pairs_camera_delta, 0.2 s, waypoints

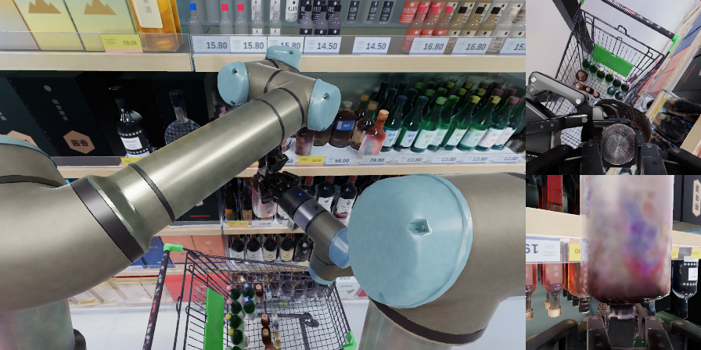R 6 -4 690, -57 -54 62, -82 37 -44, 32. L 7 -9 686, -13 79 60, -57 -55 61, 32. Camera 1871, 1 -75 -66

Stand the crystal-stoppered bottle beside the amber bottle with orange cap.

R: position x=+0 y=+0 z=+0 rotation rx=+0.4 ry=-0.3 rz=+0.3 grip=-32 | L: position x=+0 y=+0 z=+0 rotation rx=+0.0 ry=+0.0 rz=-0.1 grip=-27
